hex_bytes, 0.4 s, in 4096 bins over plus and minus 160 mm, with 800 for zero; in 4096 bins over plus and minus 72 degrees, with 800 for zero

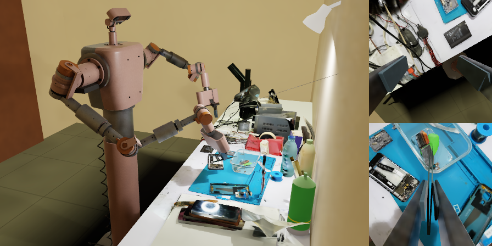R 186 668 1369, 42 87 26, 52 0 -85, 8. L 155 615 1786, 17 97 -20, -76 0 -64, 78. Camera 762, 0 34 94, 100 0 0

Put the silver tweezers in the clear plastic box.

C46803A9F8208127C3FFF800800800800800800000
